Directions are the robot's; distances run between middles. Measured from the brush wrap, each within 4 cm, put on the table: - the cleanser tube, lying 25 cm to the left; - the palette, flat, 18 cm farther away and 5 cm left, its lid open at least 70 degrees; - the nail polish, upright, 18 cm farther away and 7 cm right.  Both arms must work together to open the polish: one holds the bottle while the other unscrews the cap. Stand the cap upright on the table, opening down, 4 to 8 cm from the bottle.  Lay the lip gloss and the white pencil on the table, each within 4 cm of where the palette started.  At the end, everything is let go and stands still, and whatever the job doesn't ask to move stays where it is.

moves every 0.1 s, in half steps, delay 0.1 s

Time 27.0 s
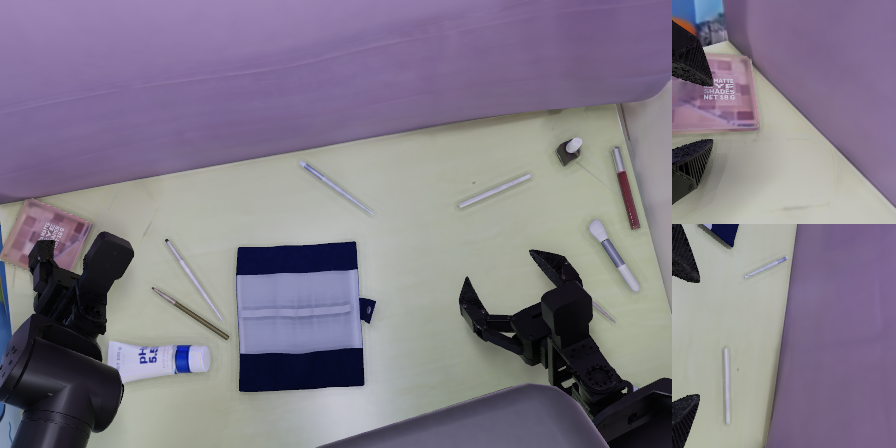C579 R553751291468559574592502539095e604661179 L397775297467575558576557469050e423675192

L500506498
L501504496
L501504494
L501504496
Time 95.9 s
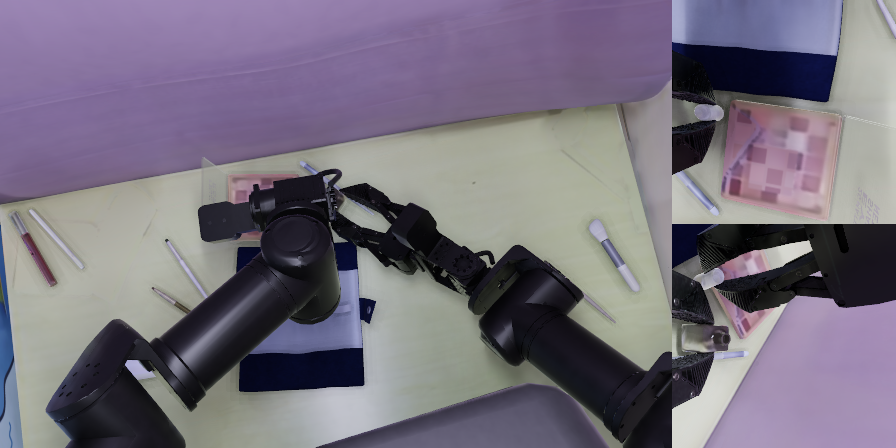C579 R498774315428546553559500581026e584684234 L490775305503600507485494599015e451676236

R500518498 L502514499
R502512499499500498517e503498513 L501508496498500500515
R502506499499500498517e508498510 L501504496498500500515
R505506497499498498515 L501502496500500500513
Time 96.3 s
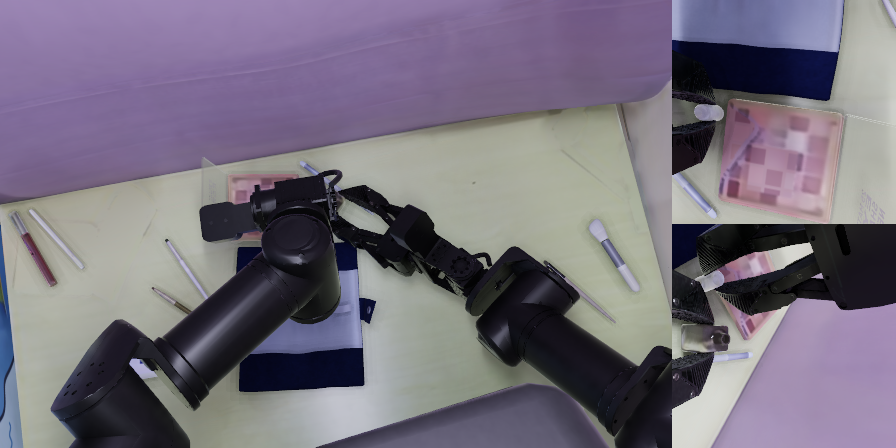C579 R498775315428546552559500581035e583684236 L490777305503600507485494599023e452676236

R504506499498500500507 L500502498500498500507
R505506497
R502504499
hold
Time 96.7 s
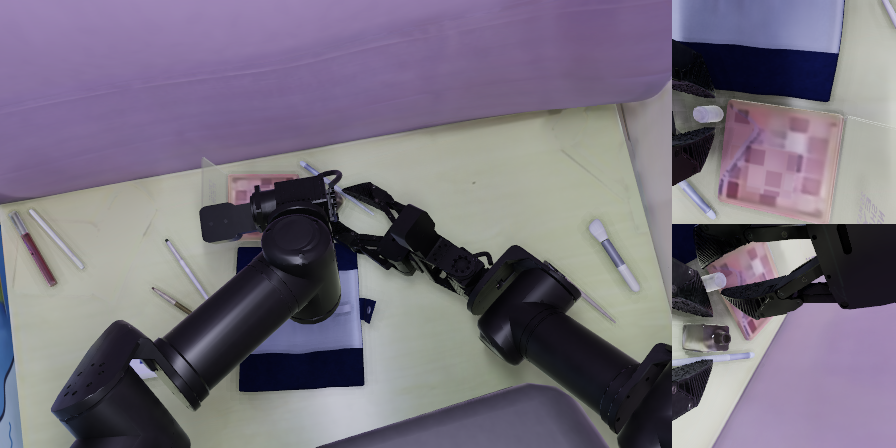C579 R498776315428546552559500581041e584684236 L490777304503600507485494599029e451676236

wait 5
R517490488 L499474498
R532480477 L497450497
R530486479 L500460498
R538470472 L478444499
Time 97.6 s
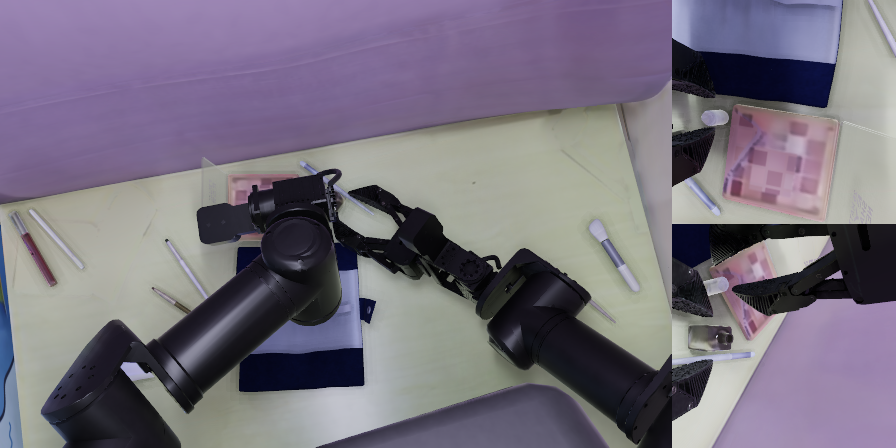C579 R502774312428547552559500581041e591683232 L490771304503600507484494599029e447675235

R548446464 L455420491
R540462473 L462440503
R520492484 L490476506
R503498497 L504496499
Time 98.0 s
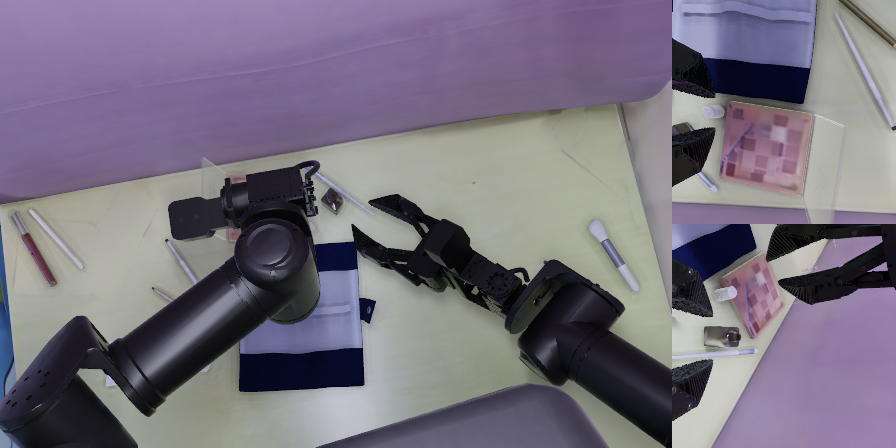C579 R508767308428547552559500581041e600680227 L484761303503600507484494598029e440674235

hold
hold
hold
hold
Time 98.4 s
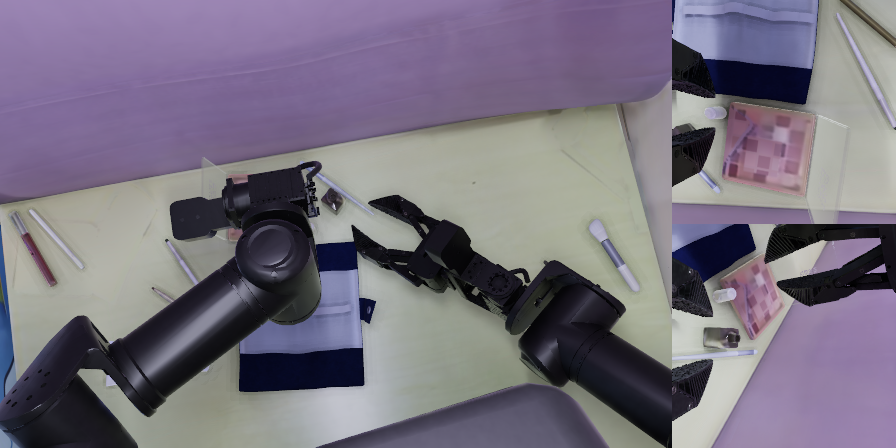C579 R508766308428547552559500581041e600680227 L484761303503600507484494599029e440674235

hold
hold
hold
hold
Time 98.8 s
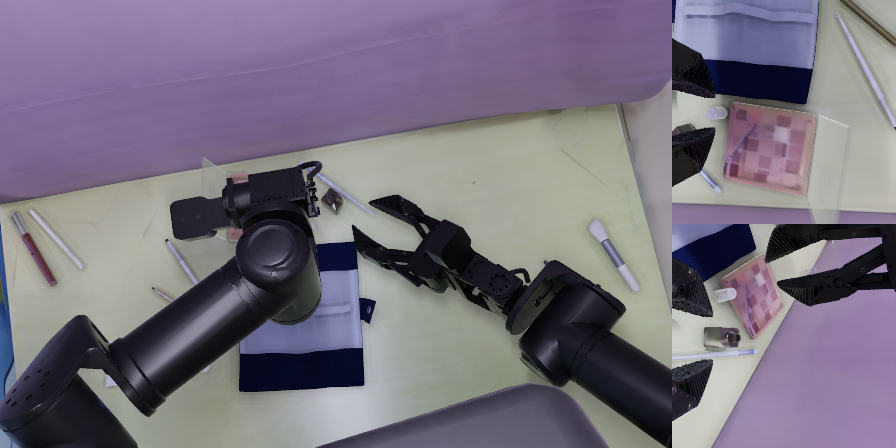C579 R508766308428547552559500581041e600680227 L484761303503600507484494599029e440673235

hold
hold
hold
hold
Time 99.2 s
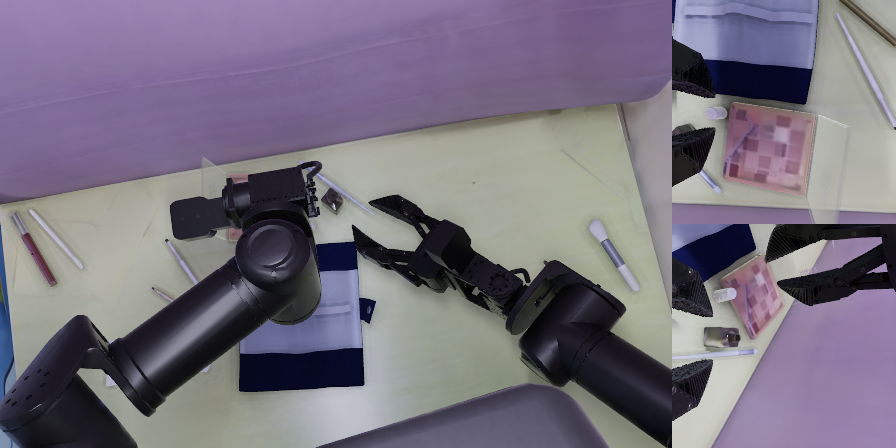C579 R508766308428547552559500581041e600680227 L484761303503600507484494599029e440673235

hold
hold
hold
hold
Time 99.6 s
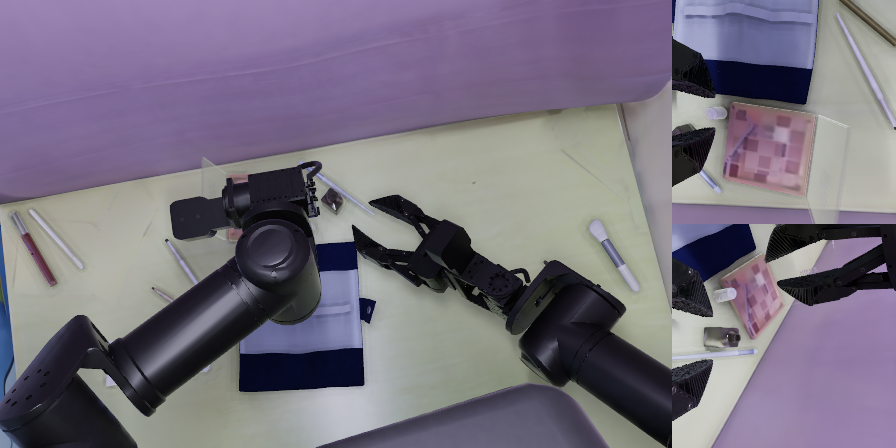C579 R508766308428547552559500581041e600680227 L484761303503600507484494599029e440673235

done
